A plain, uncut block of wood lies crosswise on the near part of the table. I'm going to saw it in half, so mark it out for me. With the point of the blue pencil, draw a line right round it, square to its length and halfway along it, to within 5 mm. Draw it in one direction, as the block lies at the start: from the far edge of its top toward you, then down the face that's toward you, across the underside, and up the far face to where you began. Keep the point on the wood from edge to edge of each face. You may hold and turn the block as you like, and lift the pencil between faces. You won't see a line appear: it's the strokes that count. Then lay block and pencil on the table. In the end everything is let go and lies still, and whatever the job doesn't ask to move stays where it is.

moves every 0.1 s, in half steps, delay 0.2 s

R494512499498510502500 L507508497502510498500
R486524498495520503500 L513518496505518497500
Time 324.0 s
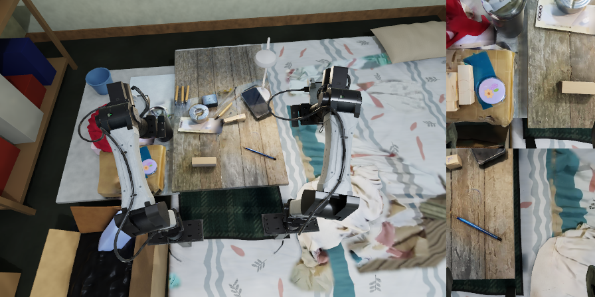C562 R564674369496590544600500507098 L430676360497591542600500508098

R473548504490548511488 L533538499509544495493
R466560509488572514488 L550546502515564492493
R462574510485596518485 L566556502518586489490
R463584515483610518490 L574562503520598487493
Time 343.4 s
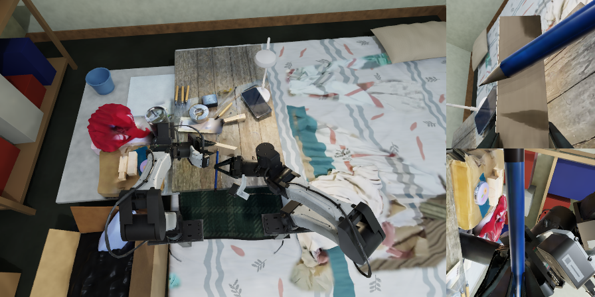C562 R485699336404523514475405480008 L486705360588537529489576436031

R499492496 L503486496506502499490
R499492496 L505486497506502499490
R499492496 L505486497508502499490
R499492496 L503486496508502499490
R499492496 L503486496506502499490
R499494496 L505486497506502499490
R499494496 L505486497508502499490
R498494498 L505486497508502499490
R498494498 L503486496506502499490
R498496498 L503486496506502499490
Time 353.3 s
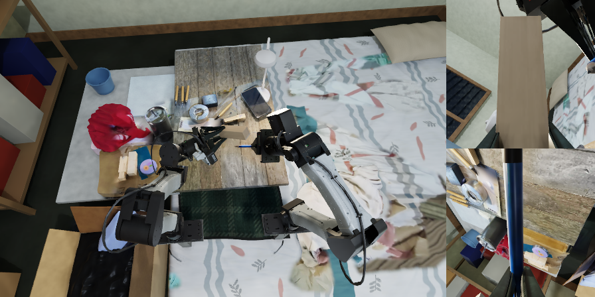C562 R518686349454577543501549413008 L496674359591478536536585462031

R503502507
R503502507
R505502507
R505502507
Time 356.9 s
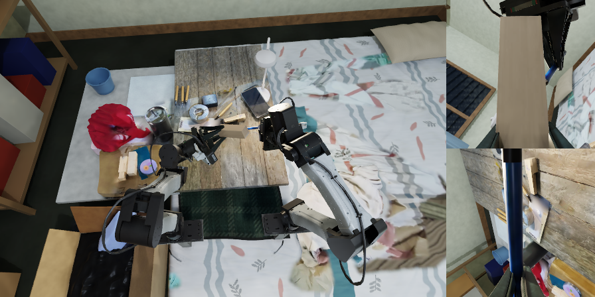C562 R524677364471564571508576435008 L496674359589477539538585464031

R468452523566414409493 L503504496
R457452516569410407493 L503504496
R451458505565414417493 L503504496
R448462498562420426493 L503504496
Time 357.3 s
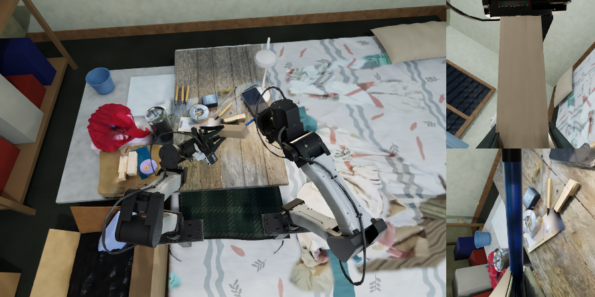C562 R521669370464551579556579475008 L496674359589477539538585464031

R456472495546440448493 L502504498
R468480495533458469493
R480488499519476483493
R490494500509488491493
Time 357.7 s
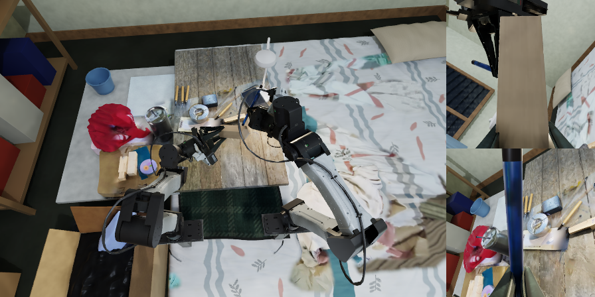C562 R514662370449540576578558521008 L496674359590477538537585463031

R494500501503494496493
R496500501
R496500501
R497500504
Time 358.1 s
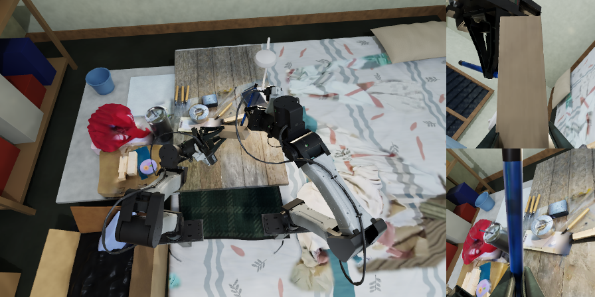C562 R512661369445539574579554530008 L496674358590477537537585463031

R499500504
R499500504
R499500504
R501500504
R501502506
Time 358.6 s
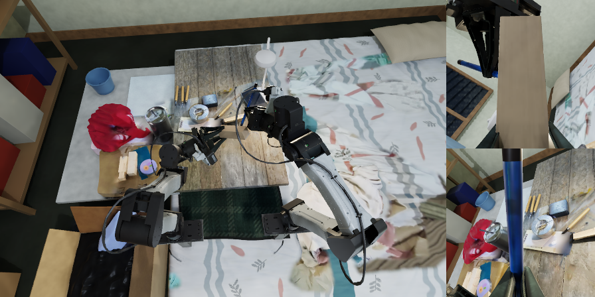C562 R512661369445539574579554530008 L496674358590478537537585462031

R499502504
R499502504
R499502504
R501502504
R499502504
R499502504
R501502504
R501502504
R499502504
R499502504
R501502504
R501502504
R499502504
R499502504
R501502504
R501502504
R499502504
R499502504
R499502504500498500493 L500498500502500500490
R498502502
R492502499498494500493
R490504497498492502493
R487502494498490502493
R485502490498488502493 L500498500500500500490
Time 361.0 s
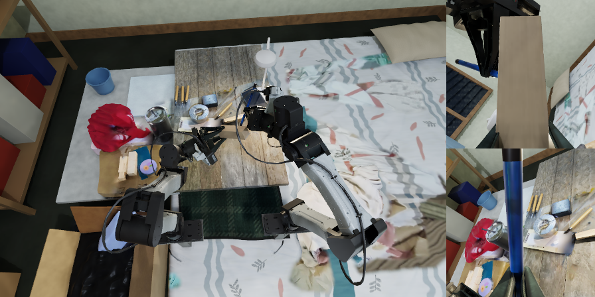C562 R511660369444538574578554531008 L496674359590478537537585462031

R485496492500490502493
R487492494502490502493
R485486494503490505493 L500498500502500500490
R485480494505488507493
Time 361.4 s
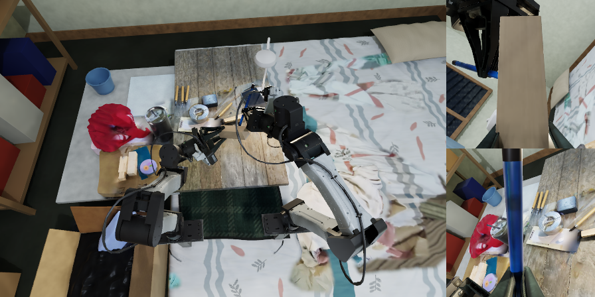C562 R510660368441538571576555534008 L496674359590478537537585462031

R484476496507488509493
R484476496507490509493
R483478493505490509493
R485478494505490509493 L500500502498500500490
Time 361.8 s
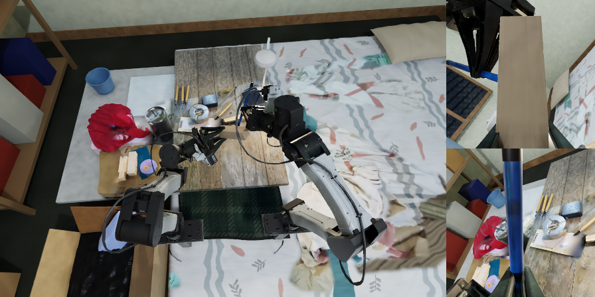C562 R509658368439534571574555538008 L496674358590478537536585462031

R486476496505492509493
R486476496507492509493 L500500502500498500490
R488476496507492509493
R488476496505492509493
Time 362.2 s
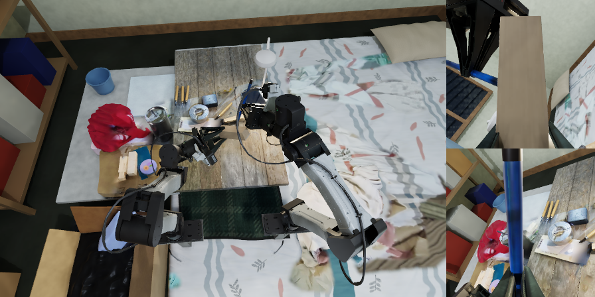C562 R508655369437530572573555541008 L496674358590478536536585463031

R490482499505494507493
R490482500505494505493
R488480500517488494493
R488478498531484484493
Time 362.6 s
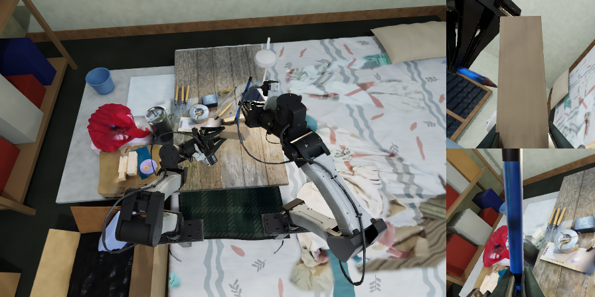C562 R507652369435525572570555544008 L496674358590478537536585462031

R478472487554470466493
R467474477570460450493
R460482460588448439493
R453488448599440432493
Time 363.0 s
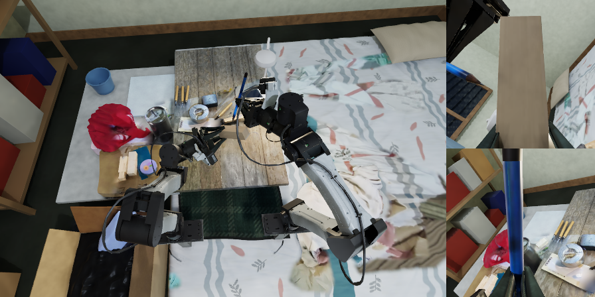C562 R504648368430518569568546557008 L496675359590478537536585462031

R455506439606436427493
R460518433610434428493
R467530434601438434493
R475540438592442441493
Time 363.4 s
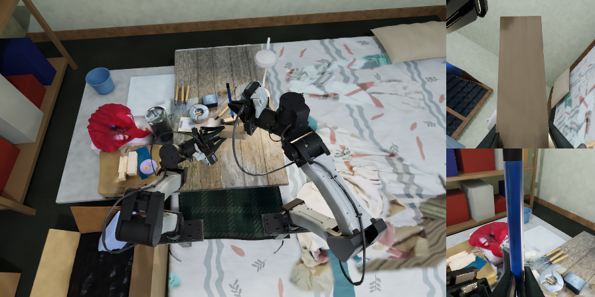C562 R498644362417513554554494584008 L496674359590478538537585462031

R485534453565454459493
R491528464542466474493
R493518477522480485493
R498514488509488491493
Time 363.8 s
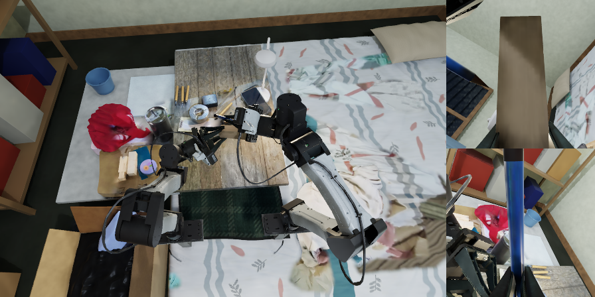C562 R494649352408521534517443580008 L496674359590478538537585463031

R499510494501494496493
R499506496
R499506496
R498506498
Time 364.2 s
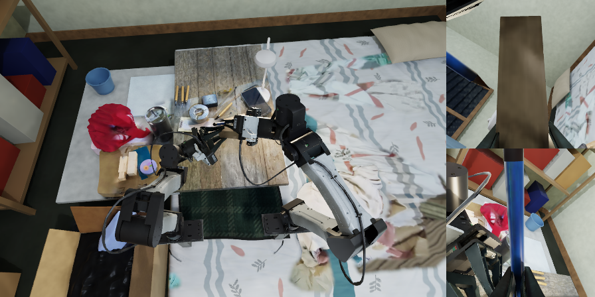C562 R494651350407522530509437577008 L496674359590478538537585463031

R500506500
R500506500
R500506500
R500506500
R500506500
R500506500
R500506500
R500504500
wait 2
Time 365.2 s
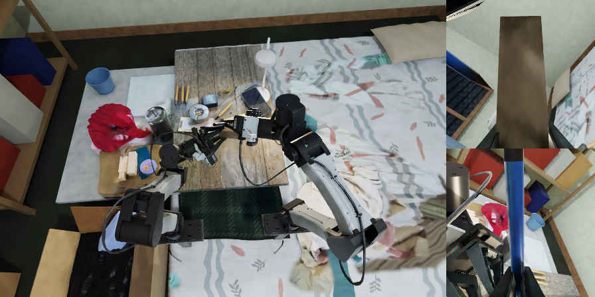C562 R494651350407523529509437577008 L496674359590478538537585463031

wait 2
R500502500 L500500500502500500490
R500506500496498499493 L500498500
R500508500
R500510498494498497493 L500498500500502500490
R501514496492498497493
R499512496494496497493
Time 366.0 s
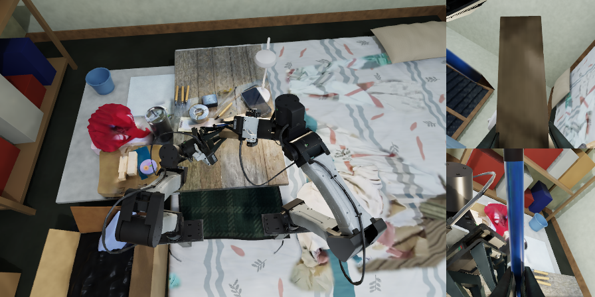C562 R494652349407524528508439579008 L496674359590478538537585463031

R499510494494496499493
R498508490494492499493 L500498500502500500490
R496508485492490501493
R494506483492490501493 L498496502
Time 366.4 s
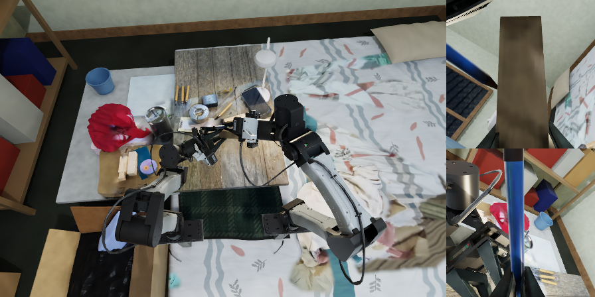C562 R494653349407526526506441580008 L496674358590478537536585463031

R495506481491488503493 L497496504
R495504481491488503493 L497496504
R493504477491486503493 L497496504500498498490
R493504477491486503493 L497494506
